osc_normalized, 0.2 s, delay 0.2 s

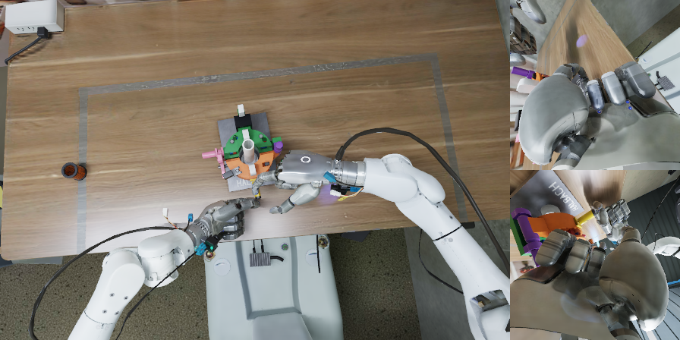R 393 -2 143, -39 62 -68, -80 -59 -7, 45, tips -59 -133 237, -57 -187 236, -27 -142 136, -6 -143 132, 16 -145 128. L 393 15 71, 9 -100 -2, 1 2 -100, 0, tips -40 166 218, -42 172 221, -21 153 128, -1 156 123, 20 157 118. Camera 347 29 888, 16 -2 -99, -11 -99 0

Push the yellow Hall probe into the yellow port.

[0.000, 0.000, 0.000, 0.000, 0.000, 0.000, 0.00, 0.000, 0.000, 0.000, 0.000, 0.000, 0.000, 0.000, 0.000, 0.000, 0.000, 0.000, 0.000, 0.000, 0.000, 0.000, 0.028, 0.002, 0.001, 0.000, 0.000, 0.000, 1.00, 0.000, 0.000, 0.000, 0.000, 0.000, 0.000, 0.000, 0.000, 0.000, 0.000, 0.000, 0.000, 0.000, 0.000, 0.000]
